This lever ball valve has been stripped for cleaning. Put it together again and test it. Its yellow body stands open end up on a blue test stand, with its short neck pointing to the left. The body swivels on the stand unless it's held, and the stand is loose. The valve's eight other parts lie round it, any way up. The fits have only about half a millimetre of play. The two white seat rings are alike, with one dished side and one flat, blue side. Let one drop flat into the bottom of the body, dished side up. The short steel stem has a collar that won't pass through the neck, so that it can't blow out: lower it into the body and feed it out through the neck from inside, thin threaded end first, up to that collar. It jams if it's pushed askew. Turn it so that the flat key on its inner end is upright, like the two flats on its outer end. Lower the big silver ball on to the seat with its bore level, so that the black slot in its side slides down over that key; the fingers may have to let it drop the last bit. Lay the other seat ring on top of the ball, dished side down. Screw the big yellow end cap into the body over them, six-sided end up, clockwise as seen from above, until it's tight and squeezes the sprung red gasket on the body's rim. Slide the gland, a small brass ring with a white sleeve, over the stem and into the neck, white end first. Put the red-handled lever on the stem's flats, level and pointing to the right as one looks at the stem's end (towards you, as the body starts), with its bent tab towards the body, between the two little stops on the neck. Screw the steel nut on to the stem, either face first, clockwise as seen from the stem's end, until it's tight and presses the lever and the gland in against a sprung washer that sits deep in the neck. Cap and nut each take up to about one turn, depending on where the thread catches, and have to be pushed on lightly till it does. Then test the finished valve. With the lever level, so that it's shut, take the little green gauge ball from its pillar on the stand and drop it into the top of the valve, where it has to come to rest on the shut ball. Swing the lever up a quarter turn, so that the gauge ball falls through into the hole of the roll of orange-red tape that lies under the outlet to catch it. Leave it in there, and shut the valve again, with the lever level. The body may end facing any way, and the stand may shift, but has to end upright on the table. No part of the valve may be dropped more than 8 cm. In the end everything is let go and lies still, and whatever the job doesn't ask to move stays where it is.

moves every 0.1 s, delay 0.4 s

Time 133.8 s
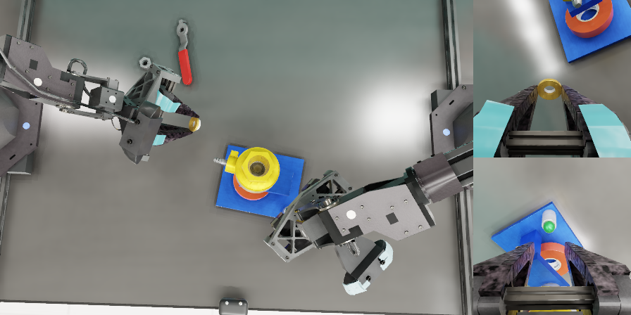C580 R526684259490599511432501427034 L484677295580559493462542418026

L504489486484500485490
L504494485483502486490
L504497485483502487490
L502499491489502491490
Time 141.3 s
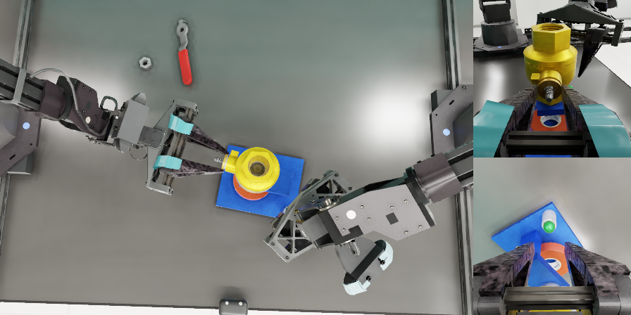C580 R526684259490599511432501427034 L498668278596500471471500404026

L502499501
hold
hold
hold
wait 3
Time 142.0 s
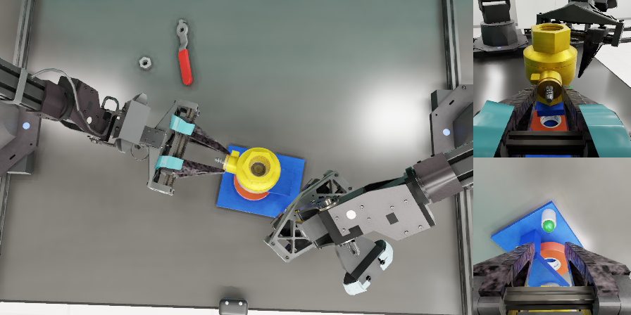C580 R526684259490599511432501427034 L498668278596500471471500404026

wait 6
L500499500500500500514
L500499500500500500510
L499501500500500500506
L498502500
L498501500
L498502500
L490503502
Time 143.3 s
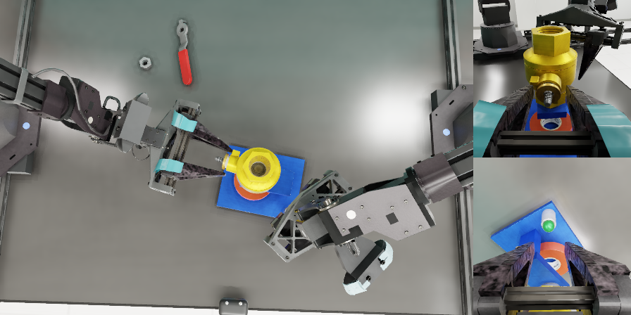C580 R526684259490599511432501427034 L498668278596499471471500404036

L483503504
L478501506
L476499508
L480503516500494506500
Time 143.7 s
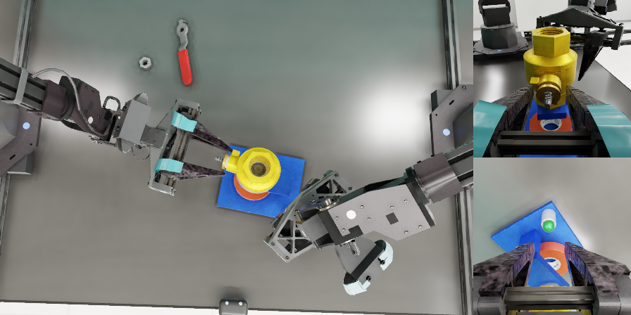C580 R526684259490599511432501427034 L498668278596499471471500404036

L485507524500489512500
L488510529498485516500
L489512531496484517500
L488513531494483517500
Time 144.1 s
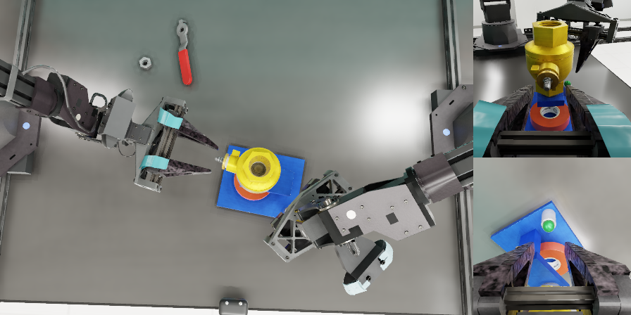C580 R526684259490599511432501427034 L491668280596501472472499404036

L488513531493483517500
L488513530492484516500
L488513530491484515500
L488513530489484515491
